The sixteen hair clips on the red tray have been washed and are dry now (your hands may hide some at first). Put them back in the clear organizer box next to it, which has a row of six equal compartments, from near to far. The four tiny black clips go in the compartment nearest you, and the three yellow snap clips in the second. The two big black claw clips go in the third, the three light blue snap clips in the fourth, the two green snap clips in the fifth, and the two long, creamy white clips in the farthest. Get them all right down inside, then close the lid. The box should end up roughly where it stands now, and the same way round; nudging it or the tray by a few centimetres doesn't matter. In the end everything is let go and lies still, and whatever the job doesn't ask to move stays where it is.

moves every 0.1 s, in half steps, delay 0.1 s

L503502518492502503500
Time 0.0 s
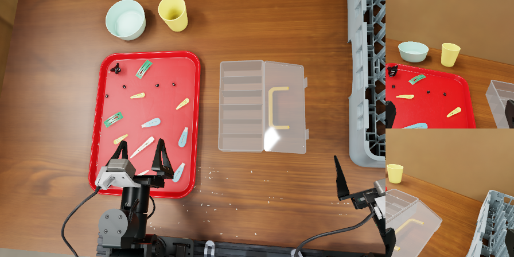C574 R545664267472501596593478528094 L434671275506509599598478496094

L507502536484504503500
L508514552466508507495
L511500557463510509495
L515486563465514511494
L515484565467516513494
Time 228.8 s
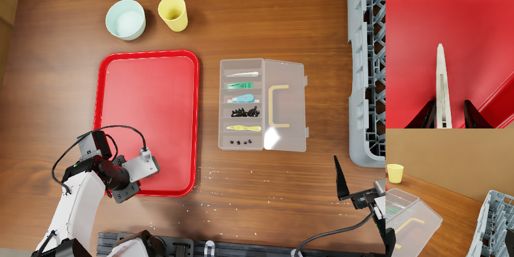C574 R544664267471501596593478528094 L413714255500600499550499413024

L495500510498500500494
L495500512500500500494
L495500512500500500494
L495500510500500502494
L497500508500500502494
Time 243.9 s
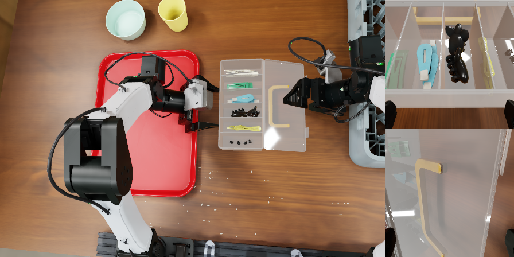C574 R523706301432573504573568497094 L474707301585553496495500400093

R497508488
R497506490
R497508490
R499508492
R499506492
R499506492
R500506494
R500506494
R500506494
R498508494
R500506494
R500506494
R500506494
R500506494
R488498497500498506500 L502500500
R478488500501498514500 L504500500
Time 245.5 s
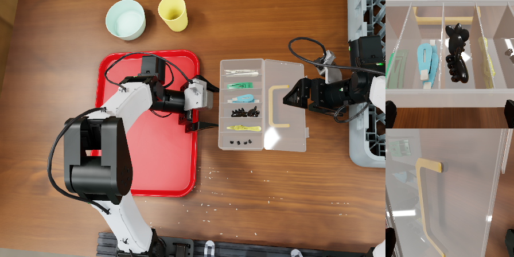C574 R523706301432573504573568497094 L474707301584553496495500400093

R472490496499498518500
R470490498500498522500
R480486500500498522495
R490480499500498522495
R500472502502500522494
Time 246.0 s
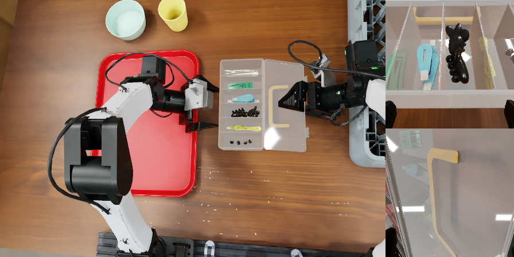C574 R519706298426567501567574496091 L474707301584553496495500400093

R509462507504500520494
R513452511504500520494
R514442519508500521494
R512434529511502513494
R511426537514504503494
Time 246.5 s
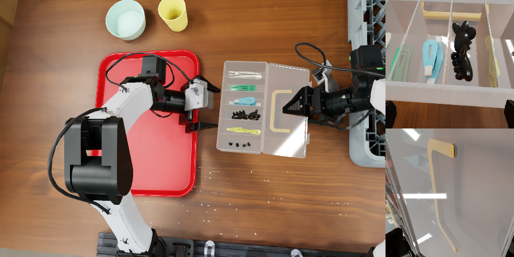C574 R520705294423563496563577489080 L474707301584554496495500400093

R507414542515506487494
R505402544518506473494
R494390549523506460494
R484388551529506456494
R474392548529508456494
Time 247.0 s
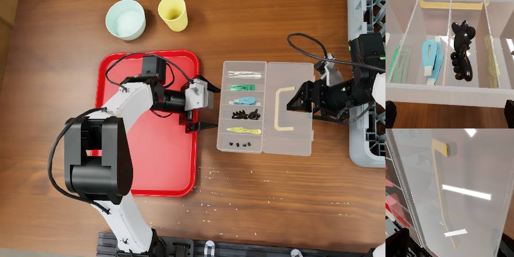C574 R522697295439579496579560487068 L474707301584554496496499400093

R467398543529510458494
R461404539529510462494
R454408534529508466494
R446410532532506467494 L502496500
R442412533534506469494
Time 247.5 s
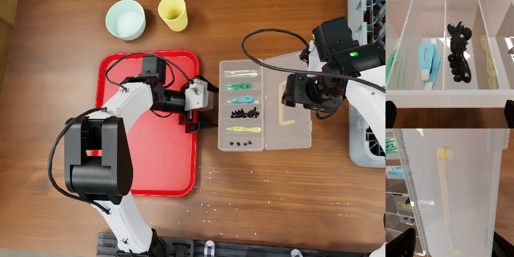C574 R518689297468595503594532489059 L474707301584554496496500400093

R459418537537508465494
R473424542539512461494
R477434542539512459494 L474484498
R479444542539510459494 L450468496
R491460539530510472494 L450468506506500504500
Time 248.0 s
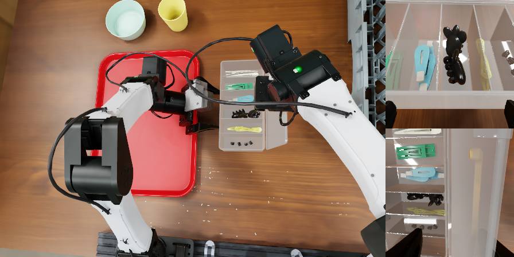C574 R506681298492598517599509495048 L474707299585552493495494400093

R495466537528510474494 L434456527518492505500
R491462537528508476494 L426450526518484505500
R481460536530506476494 L413446521517478507500
R474462532530504476494 L407452513511474507500
R474464532530504476494 L408462501505472508500
